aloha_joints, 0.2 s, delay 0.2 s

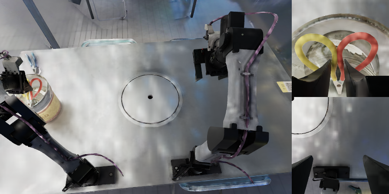R joints -12 86 110 -88 -6 -11, 271 -275 308, 44 1 -90, 0 -100 -1, 87. L joints 45 119 111 -54 33 46, 396 516 165, 66 -13 -74, -18 -98 1, 21. Camera -118 -16 835, 52 -3 -85, -9 -100 -2
[0.777, 2.077, 1.934, -0.947, 0.584, 0.803, 0.25, -0.202, 1.505, 1.917, -1.544, -0.097, -0.184, 1.00]

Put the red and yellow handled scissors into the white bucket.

[0.761, 2.066, 1.899, -0.940, 0.562, 0.799, 0.22, -0.202, 1.505, 1.917, -1.544, -0.097, -0.184, 1.00]
